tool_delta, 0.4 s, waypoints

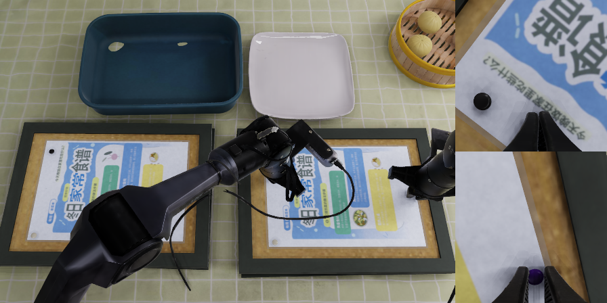R 368 821 287, 1 100 6, 96 1 -26, 9. L 102 823 329, 18 97 15, 62 1 -79, 0. Camera 866, 0 91 41, 100 0 0

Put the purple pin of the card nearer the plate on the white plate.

R529490470500505496491 L496502506500497500500
